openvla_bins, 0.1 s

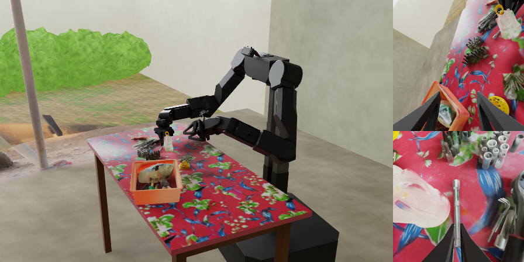R -186 74 2076, -5 90 -42, -97 6 25, 7. L -41 18 1790, -88 27 39, 48 46 75, 47. Camera 795, 0 -94 -34

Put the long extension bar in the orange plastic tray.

126 122 127 128 128 128 0 128 128 128 128 128 128 119
